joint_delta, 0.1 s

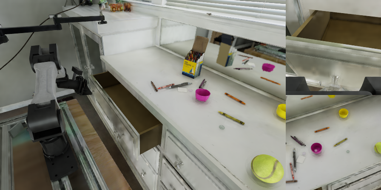R joints 76 166 115 -8 58 52, 251 508 -178, 89 7 -46, 10 -99 5, 29. Camera 30 -409 400, 48 68 -56, 82 -58 0

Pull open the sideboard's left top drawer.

R582485490389522642471
